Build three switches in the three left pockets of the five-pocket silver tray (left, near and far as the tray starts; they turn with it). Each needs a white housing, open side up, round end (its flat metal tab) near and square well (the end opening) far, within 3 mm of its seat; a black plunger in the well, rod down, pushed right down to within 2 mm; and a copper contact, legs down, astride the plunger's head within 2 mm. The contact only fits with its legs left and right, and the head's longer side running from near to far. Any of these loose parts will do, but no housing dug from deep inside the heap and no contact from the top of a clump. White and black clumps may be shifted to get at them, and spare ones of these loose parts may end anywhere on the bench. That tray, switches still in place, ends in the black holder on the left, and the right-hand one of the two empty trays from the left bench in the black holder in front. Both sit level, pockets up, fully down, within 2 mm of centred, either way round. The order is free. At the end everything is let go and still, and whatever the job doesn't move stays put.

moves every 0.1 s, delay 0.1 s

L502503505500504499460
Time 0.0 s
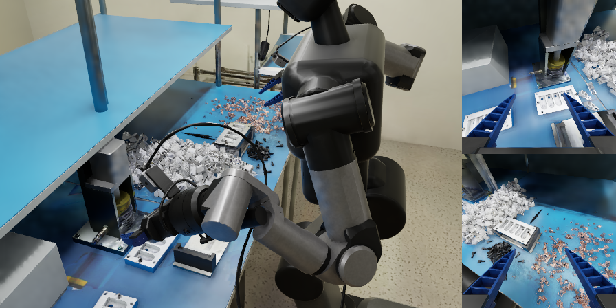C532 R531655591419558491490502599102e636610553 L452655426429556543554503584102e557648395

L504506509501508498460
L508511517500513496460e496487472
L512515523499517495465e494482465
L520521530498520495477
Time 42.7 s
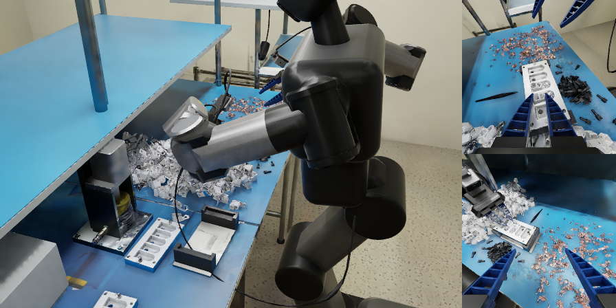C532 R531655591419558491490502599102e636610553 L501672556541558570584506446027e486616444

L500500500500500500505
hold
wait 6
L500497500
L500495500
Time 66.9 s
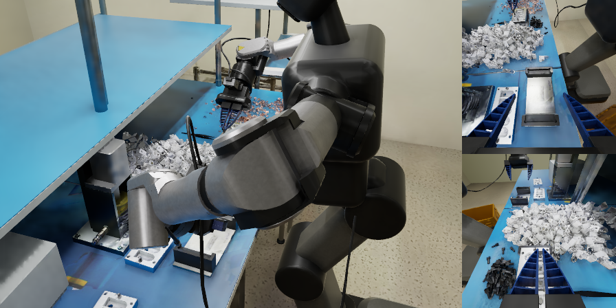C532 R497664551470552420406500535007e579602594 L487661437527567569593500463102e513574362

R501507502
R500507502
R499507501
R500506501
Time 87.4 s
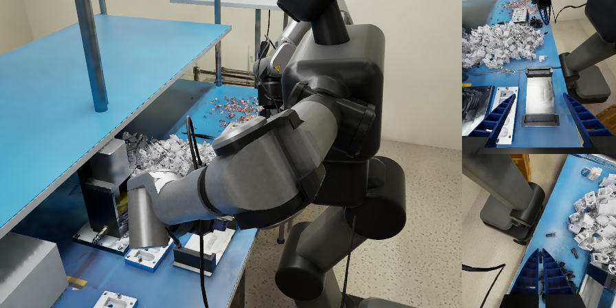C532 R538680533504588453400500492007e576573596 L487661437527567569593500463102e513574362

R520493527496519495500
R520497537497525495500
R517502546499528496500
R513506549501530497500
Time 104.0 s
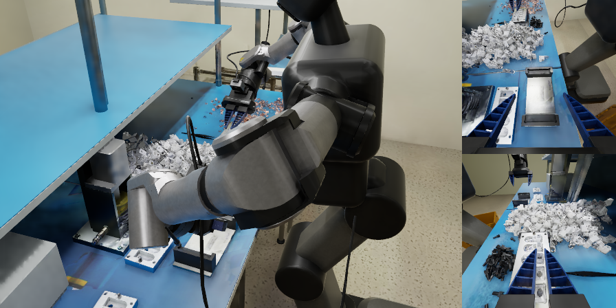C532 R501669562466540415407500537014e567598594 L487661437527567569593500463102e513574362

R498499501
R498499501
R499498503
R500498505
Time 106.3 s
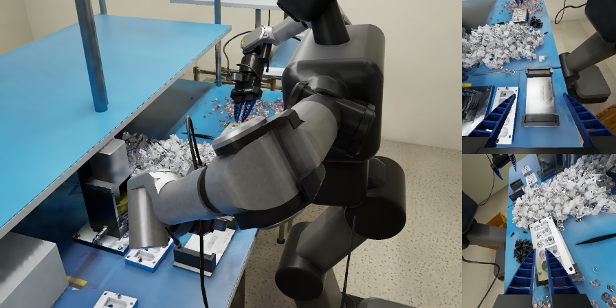C532 R512665568479563425424538553019e573581597 L487661437527567569593500463102e513574362

R523500499510512475500
R523503499511514476500
R522505499512515477500
R522508499513516479500
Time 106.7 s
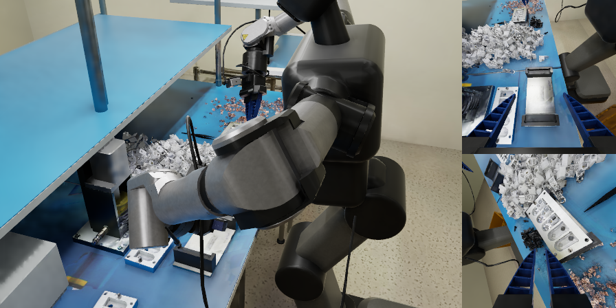C532 R522667569493580440456551574019e577572596 L487661437527567569593500463102e513574362

R521510499514516480500
R521511499514517482500
R520512499515518484500
R522513499516519485500
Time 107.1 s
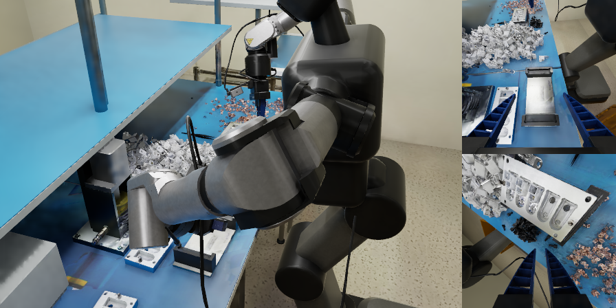C532 R531672569505591460493541591019e578569596 L487661437527567569593500463102e513574362

R521514498516519486500
R520513498514518489500
R519512497513516491500
R517510498512514493500
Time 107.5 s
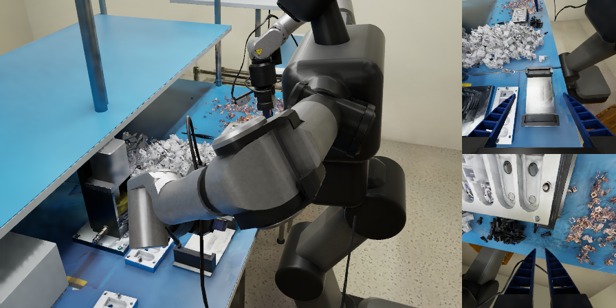C532 R539678570514597479528516595019e578569596 L487661437527567569593500463102e513574362

R514509497510511494500
R510506498507508496500
R507504498504506498500e501506501
R505502500502503499500e503504501
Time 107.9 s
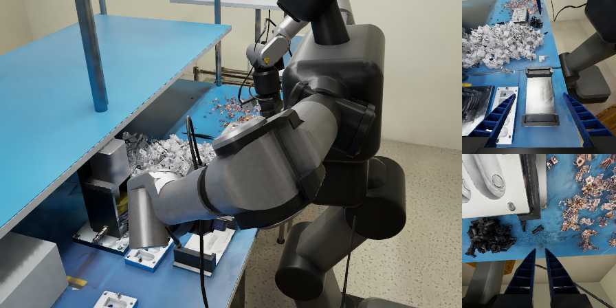C532 R544682570518598490543501590019e577570596 L487661437527567569593500463102e513574362

R503501499
hold
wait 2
R500502500500498500500
R500504500500497500500
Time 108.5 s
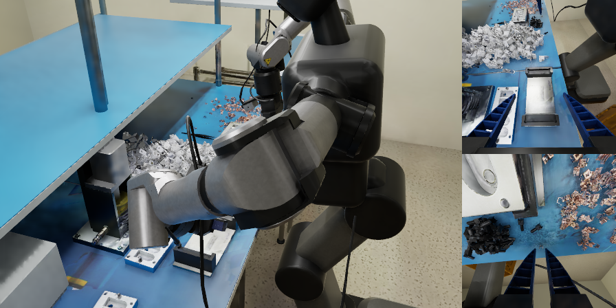C532 R545682570518598491544500590019e577571596 L487661437527567569593500463102e513574362

R500507500500495500500
R500509501500494500500
R501508501500494499500
R501507501500495499500
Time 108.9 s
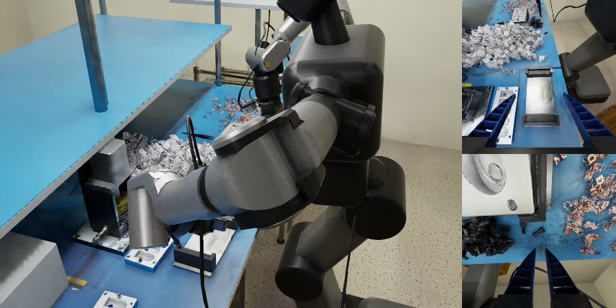C532 R544685570519598492536500593019e575573596 L487661437527567569593500463102e513574362

R501505500500497500500
R501504500500498500500
R501503500
R501502500500499499500
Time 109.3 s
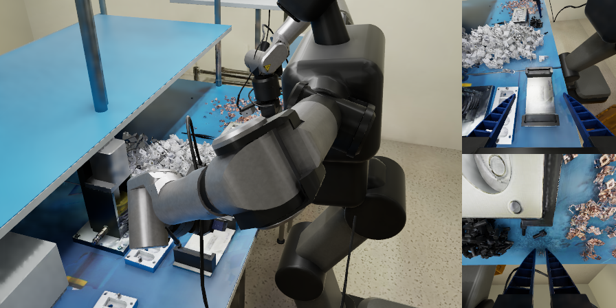C532 R544686570519598493532500595019e574574596 L487661437527567569593500463102e513574362

R501501501
hold
R501500501500500500494
R501500501500500500494
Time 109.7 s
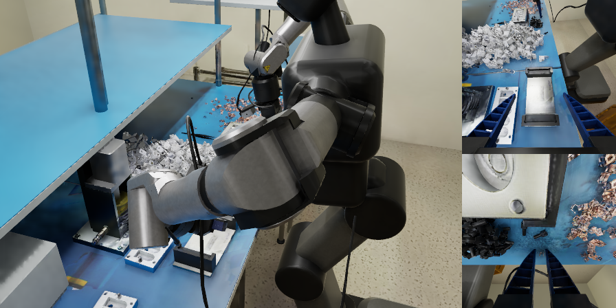C532 R545687569520598493531500595018e574575596 L487661437527567569593500463102e513574362

R500500501500500500491
R500500501500500500492
R500500501500500500494
R500500501500500500495
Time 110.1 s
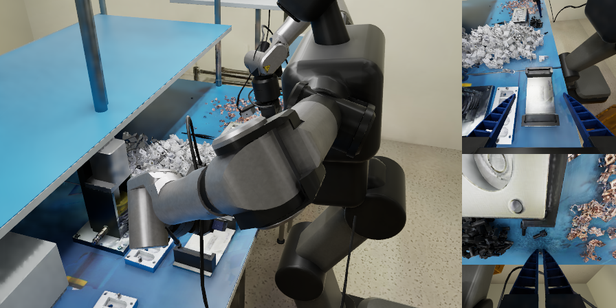C532 R545687570520598493531500595008e574575596 L487661437527567569593500463102e513574362

R500500500500501500495
R500500500500501500495
R500500500500500500504
hold
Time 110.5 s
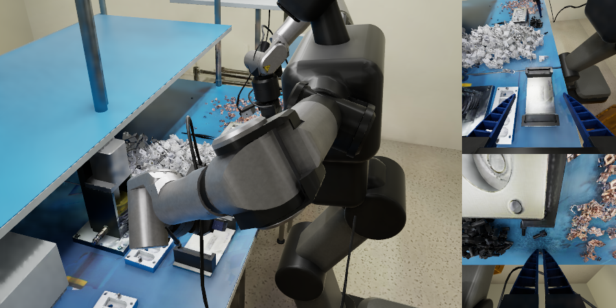C532 R545687570520598493531500595008e574575596 L487661437527567569593500463102e513574362

hold
hold
R500498501
R499496501
R498493501
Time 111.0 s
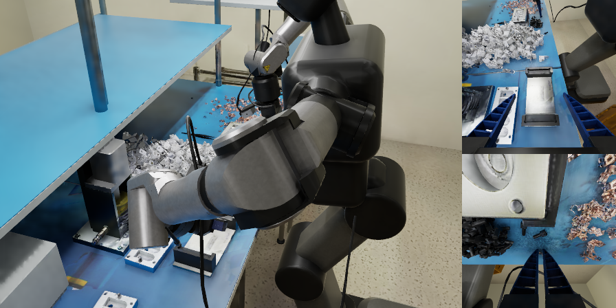C532 R545686570520598493531500595008e574574596 L487661437527567569593500463102e513574362

R496491501
R496489501
R495487501
R500491488495500504500
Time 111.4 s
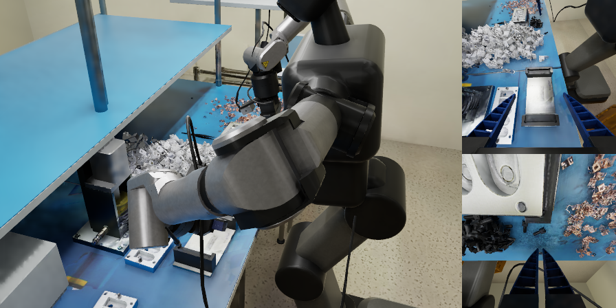C532 R544683570520598493531500595008e575572596 L487661437527567569593500463102e513574362

R505495474490499508500
R509498460485499511500
R509499451482499514500
R503500448482500517500
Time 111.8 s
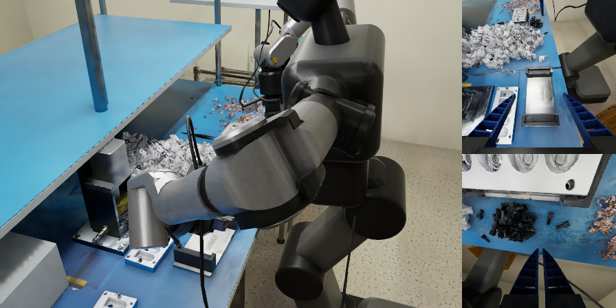C532 R544681557506597477527521594008e582568595 L487661437527567569593500463102e513574362

R498501448482502519500
R493500451484504520500
R491500454485506521500
R487496461488506524500
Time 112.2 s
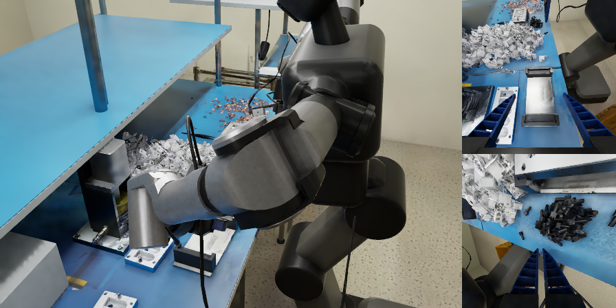C532 R539680536475585454517550585008e588567594 L487661437527567569593500463102e513574362

R486494468490508525500
R482490480494509526500
R479487490497511526500
R475486505503515525500
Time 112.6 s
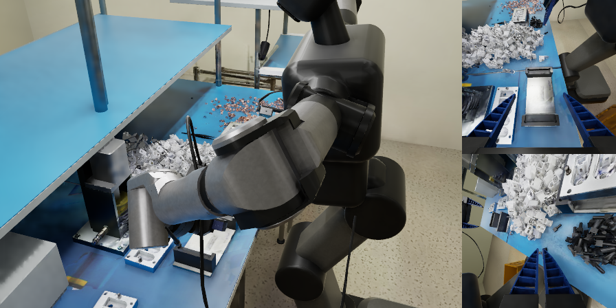C532 R529676526439562451501563577008e588576596 L487661437527567569593500463102e513574362

R473487514506518524500e511540498
R471488522510520521500e514543495
R469488528513522519500
R469488529514522515500
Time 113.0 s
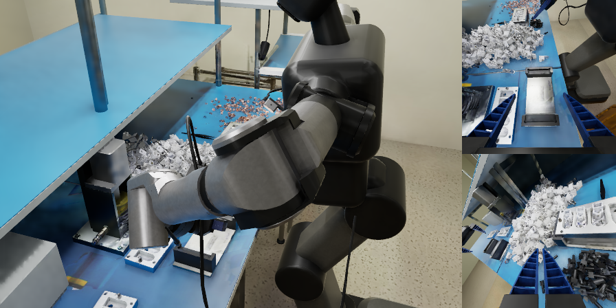C532 R516669534411539478501552586008e590592595 L487661437527567569593500463102e513574362

R468490530515522513500
R471492527513519510500
R476494523511517507500
R481495518509513504500e500529485
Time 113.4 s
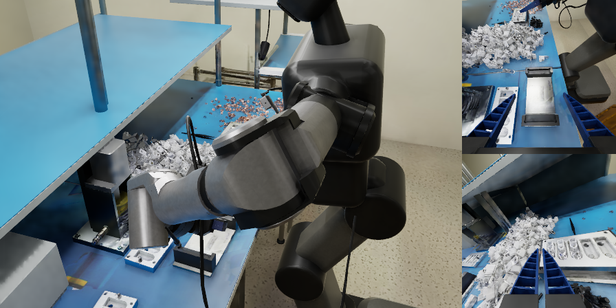C532 R503665546404524513520534592008e590610590 L487661437527567569593500463102e513574362

R485497513506510503500e501522487
R490504510501506502500
R492510505496502502500
R496507503
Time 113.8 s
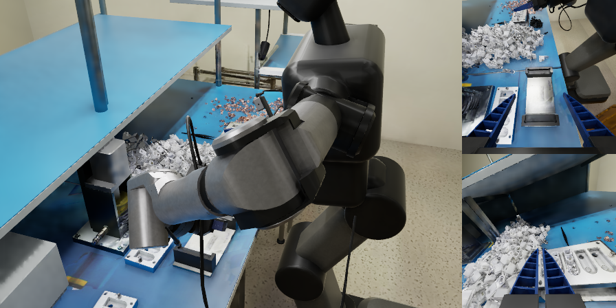C532 R498665551405519525530530591008e589618586 L487661437527567569593500463102e513574362

R498502502
hold
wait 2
R499501501
R500502501
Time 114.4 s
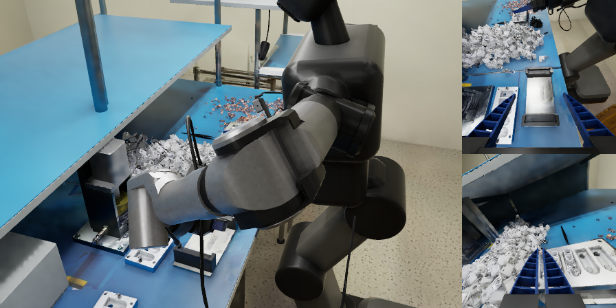C532 R497667551405519525530531590008e589619586 L487661437527567569593500463102e513574362

R500503500
R500503500
R500503500
hold
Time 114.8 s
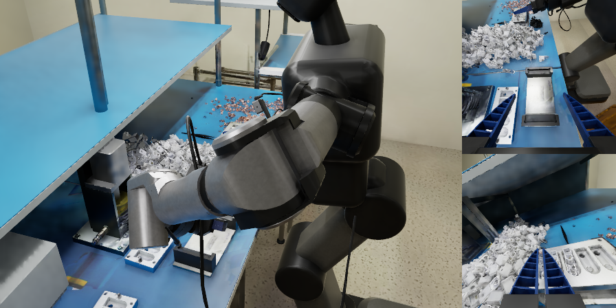C532 R497668552405519525530531590008e589619585 L487661437527567569593500463102e513574362

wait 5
R501500500
R501500501501500499500
R501500502502500499500
R501500501510500496500
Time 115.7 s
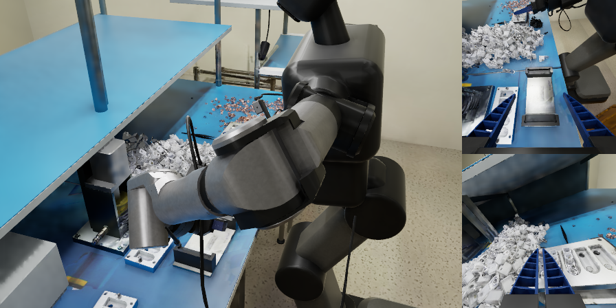C532 R497668552405519525530530591008e588619585 L487661437527567569593500463102e513574362

R500501499517500494500
R499500497516500494500
R499500498515500494500
R499500498508500497500
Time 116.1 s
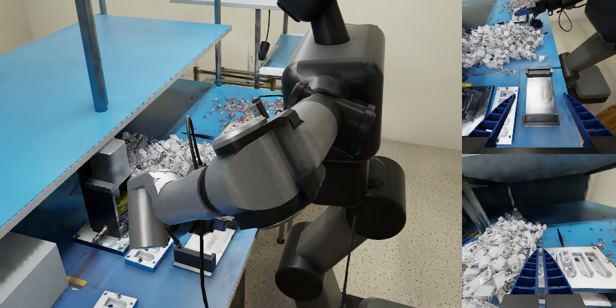C532 R497669552407521529531506595008e588622584 L487661437527567569593500463102e513574362

R499500497502500499500e503505496
Re504503497
hold
hold
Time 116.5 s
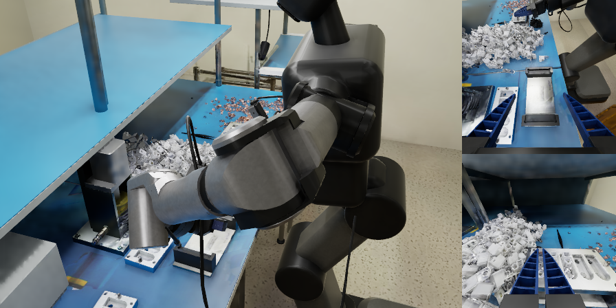C532 R497669551407521530531500595008e588623583 L487661437527567569593500463102e513574362

hold
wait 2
R500500500500501500514
R500500500500500500509
R500500501500500500505
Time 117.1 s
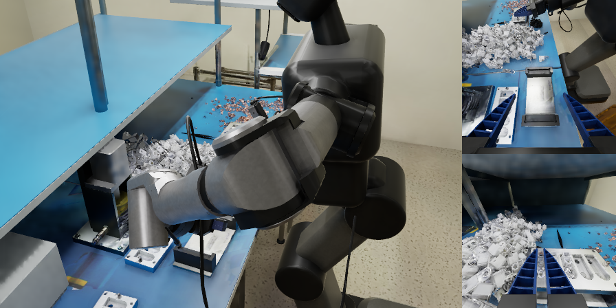C532 R497669551407521530531500595014e588624582 L487661437527567569593500463102e513574362

hold
hold
hold
hold
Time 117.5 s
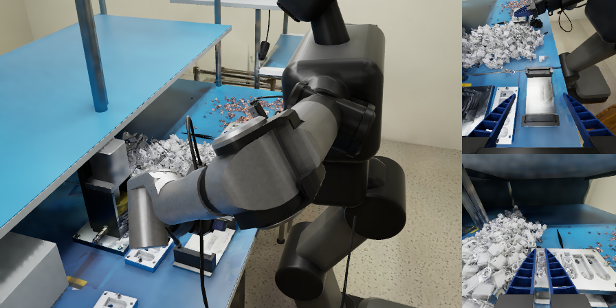C532 R497669551407521530531500595017e588623583 L487661437527567569593500463102e513574362

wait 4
R501497500
R502495500
R503491499
R503489498
R499492503505494499500
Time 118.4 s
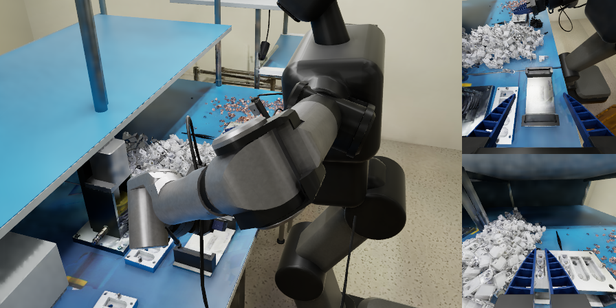C532 R498666551407521531531500595017e588621584 L487661437527567569593500463102e513574362

R495497508510488499500
R491497514516482498500
R489498517519478496500
R488497521522477493500
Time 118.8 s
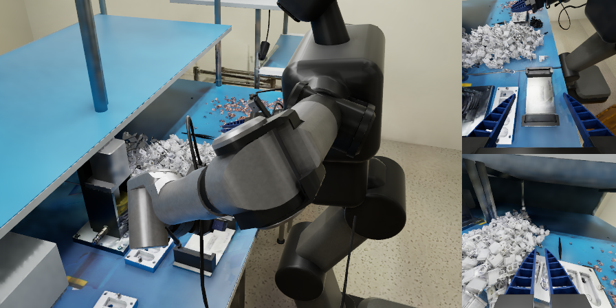C532 R495664554403520514511484598017e587609590 L487661437527567569593500463102e513574362

R487498522523476492500
R488499523523477491500e500447508
R489502524524478489500
R489503523524478488500
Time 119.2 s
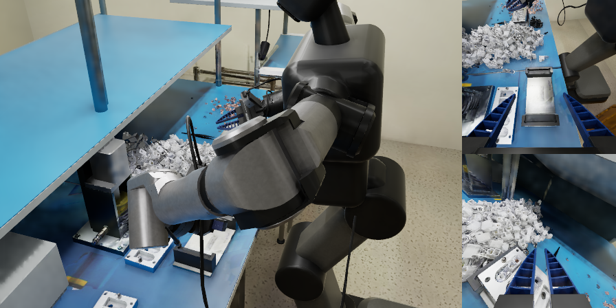C532 R491665561406533488473456586017e586587596 L487661437527567569593500463102e513574362

R489503524524479488500
R491505524523480488500
R492507523523481487500
R493509523523481486500
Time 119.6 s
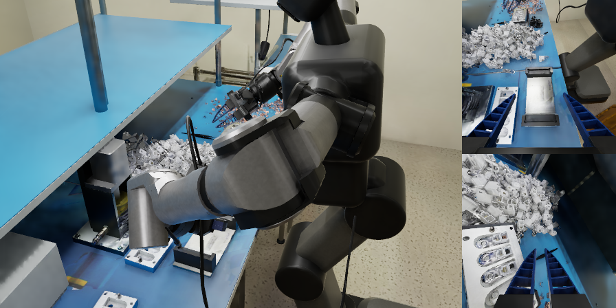C532 R489669569422557475440441554017e585575596 L487661437527567569593500463102e513574362

R493508520522481486500
R494508520522482486500
R495508519521483485500
R497508518520483484500
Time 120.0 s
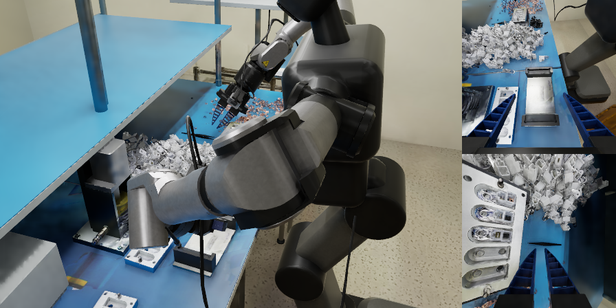C532 R489674578445581479416447514017e580574596 L487661437527567569593500463102e513574362

R498509517520482484500
R500509514519484484500e473520500
R502508512517486484500e472521498
R504508508513488486500
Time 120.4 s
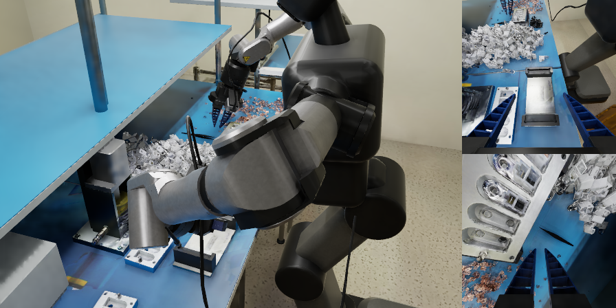C532 R491679585472596495406471480017e570580596 L487661437527567569593500463102e513574362

R504507507511491488500
R505506505509494491500
R503504503506495493500
R502503502503497496500
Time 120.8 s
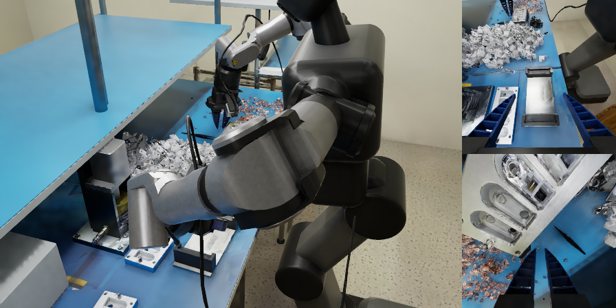C532 R493681588487599508407491465017e561584595 L487661437527567569593500463102e513574362

hold
hold
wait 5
R501502501500498500500
R501504503500496500500
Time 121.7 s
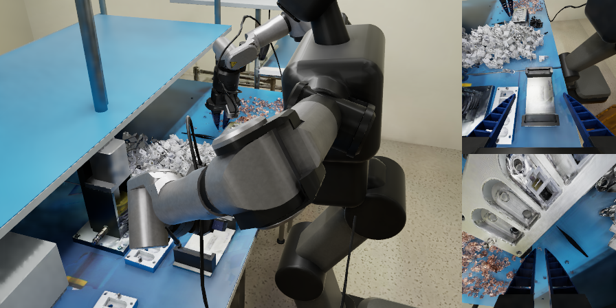C532 R493682588489599509408493462017e560585595 L487661437527567569593500463102e513574362

R502507504500495500500
R503508504500493500500
R503508502500493500500
R502507502500495500500
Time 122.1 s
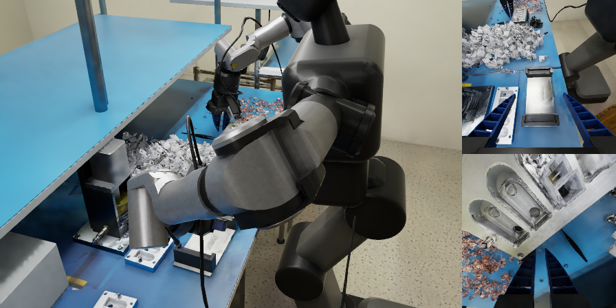C532 R493684589488599508411493454017e561586595 L487661437527567569593500463102e513574362

R502506501500496500500
R501505501500497500500
R501503500
R501502500499499500500
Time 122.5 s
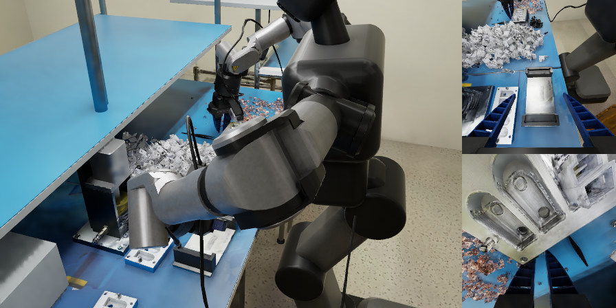C532 R493686590487599508414493449017e561586595 L487661437527567569593500463102e513574362

R501502499
hold
R501501501500500499494
R501501501500500499494
